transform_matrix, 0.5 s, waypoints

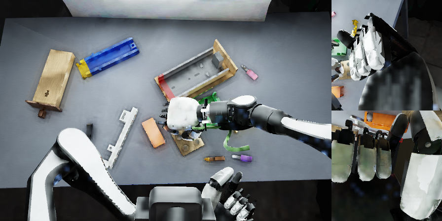R 336 -19 23, -60 25 -76, -36 -93 -2, 10, tips 39 89 66, 40 55 72, 25 72 4, 39 72 -9, 55 69 -26. L 203 -139 200, 99 -3 -12, -11 -59 -80, 31, tips 30 -98 70, 31 -43 70, 17 -69 6, 32 -69 -7, 46 -70 -20. Camera 155 8 867, 29 2 -96, 0 -100 -2
right matrix: 0.717 -0.359 -0.597 0.336 -0.259 -0.933 0.250 -0.019 -0.647 -0.024 -0.762 0.023; gripper: 0.010; thumb: 0.039 0.089 0.066; index: 0.040 0.055 0.072; middle: 0.025 0.072 0.004; ring: 0.039 0.072 -0.009; little: 0.055 0.069 -0.026
left matrix: 0.051 -0.115 0.992 0.203 -0.807 -0.590 -0.026 -0.139 0.588 -0.800 -0.123 0.200; gripper: 0.031; thumb: 0.030 -0.098 0.070; index: 0.031 -0.043 0.070; middle: 0.017 -0.069 0.006; ring: 0.032 -0.069 -0.007; little: 0.046 -0.070 -0.020

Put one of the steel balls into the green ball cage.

right matrix: 0.722 -0.353 -0.594 0.337 -0.255 -0.935 0.246 -0.019 -0.643 -0.026 -0.766 0.025; gripper: 0.038; thumb: 0.039 0.099 0.069; index: 0.040 0.046 0.076
left matrix: 0.062 -0.119 0.991 0.203 -0.803 -0.596 -0.021 -0.139 0.593 -0.794 -0.132 0.200; gripper: 0.037; thumb: 0.030 -0.097 0.069; index: 0.031 -0.045 0.069
